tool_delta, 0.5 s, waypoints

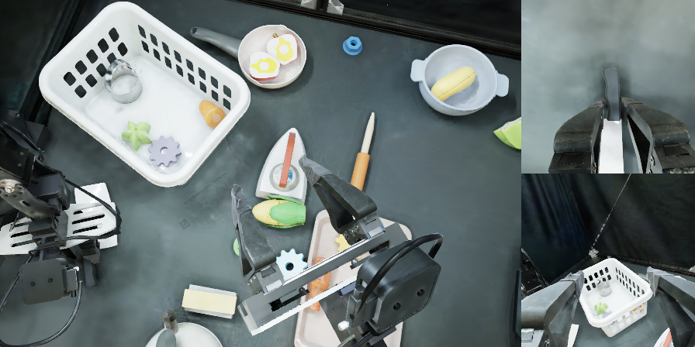R 13 395 118, -45 -2 89, 86 24 45, 61. L -256 700 88, 7 93 -36, -98 -1 -22, 13. Camera 719, 0 95 31, 100 0 0

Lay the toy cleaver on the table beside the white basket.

R500500500500500500500 L498501503500500499521
